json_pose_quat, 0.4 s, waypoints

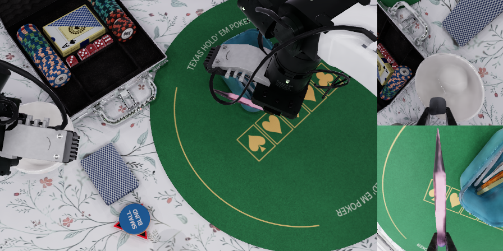R 314 -162 120, -6 5 -100, 91 -40 -8, 9. L 265 203 125, 34 -30 -89, -91 15 -40, 17. Camera -16 6 879, 36 -5 -93, -1 -100 5
{"right": {"position": [0.314, -0.162, 0.120], "rotation": [0.038, -0.836, -0.547, 0.013], "gripper": 0.009}, "left": {"position": [0.265, 0.203, 0.125], "rotation": [0.042, -0.611, 0.756, -0.230], "gripper": 0.017}}

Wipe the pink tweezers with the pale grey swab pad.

{"right": {"position": [0.342, -0.162, 0.119], "rotation": [0.014, -0.925, -0.379, 0.005], "gripper": 0.005}, "left": {"position": [0.276, 0.219, 0.081], "rotation": [0.038, -0.632, 0.751, -0.188], "gripper": 0.015}}
